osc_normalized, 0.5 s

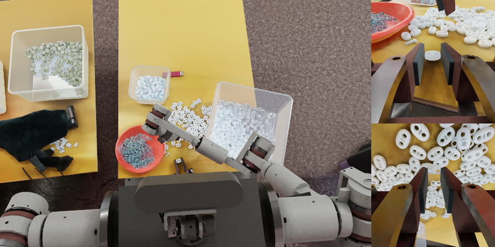R 365 30 43, 23 -25 -94, 73 69 -1, 16. L 241 27 19, 89 22 -39, 24 -97 0, 21. Camera 4 3 1302, 30 -1 -95, -6 -100 -1

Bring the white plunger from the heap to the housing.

[-0.091, 0.000, 0.015, -0.001, -0.005, -0.555, 0.72, 0.009, 0.012, -0.015, 0.012, -0.008, -0.007, 0.60]
